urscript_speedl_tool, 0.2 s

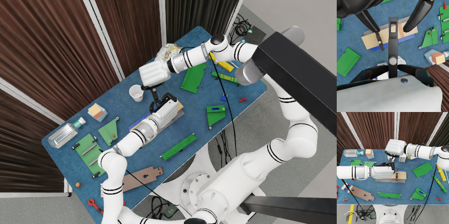R -64 842 401, -6 100 -6, -93 -8 -35, 15, tips -10 81 127, -8 120 133, -15 88 81, -33 87 76, -52 92 73. L -36 831 336, -35 53 77, 93 9 35, 34, tips -7 70 138, -6 126 145, 6 89 89, 23 90 84, 42 97 82. Camera 1201, 0 94 33, 100 0 0

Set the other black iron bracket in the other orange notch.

speedl(in_tool([0.000, 0.000, 0.000, 0.00, 0.00, 0.00]), a=5) # right
rq_move(255) # right
set_thumb([0.000, 0.000, 0.000]) # right
set_index([0.000, 0.000, 0.000]) # right
set_middle([0.000, 0.000, 0.000]) # right
set_ring([0.000, 0.000, 0.000]) # right
set_little([0.000, 0.000, 0.000]) # right
speedl(in_tool([0.002, -0.004, 0.003, 0.00, 0.00, 0.00]), a=5) # left
rq_move(171) # left
set_thumb([0.000, 0.000, 0.000]) # left
set_index([0.000, 0.000, 0.000]) # left
set_middle([0.000, 0.000, 0.000]) # left
set_ring([0.000, 0.000, 0.000]) # left
set_little([0.000, 0.000, 0.000]) # left
